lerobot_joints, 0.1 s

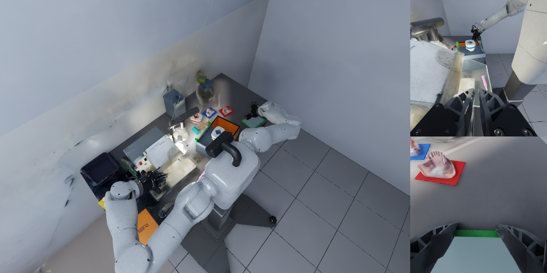R joints -137 -26 115 -66 58 14 28, 282 -657 11, 62 -6 -78, -9 -100 0, 69. L joints 58 18 -43 -122 -65 -9 -66, 241 181 284, -5 -85 -53, -100 6 0, 6. Camera -181 348 1260, 38 -41 -83, -72 -69 1
{"right_j1.pos": -137.0, "right_j2.pos": -25.6, "right_j3.pos": 114.8, "right_j4.pos": -66.5, "right_j5.pos": 58.4, "right_j6.pos": 14.1, "right_j7.pos": 28.4, "right_grip.pos": 88, "left_j1.pos": 58.1, "left_j2.pos": 18.4, "left_j3.pos": -42.9, "left_j4.pos": -122.0, "left_j5.pos": -64.7, "left_j6.pos": -9.3, "left_j7.pos": -65.6, "left_grip.pos": 7}

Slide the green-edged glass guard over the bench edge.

{"right_j1.pos": -144.4, "right_j2.pos": -28.6, "right_j3.pos": 120.7, "right_j4.pos": -69.5, "right_j5.pos": 57.2, "right_j6.pos": 13.2, "right_j7.pos": 29.0, "right_grip.pos": 89, "left_j1.pos": 58.1, "left_j2.pos": 18.4, "left_j3.pos": -42.9, "left_j4.pos": -122.0, "left_j5.pos": -64.7, "left_j6.pos": -9.3, "left_j7.pos": -65.6, "left_grip.pos": 7}
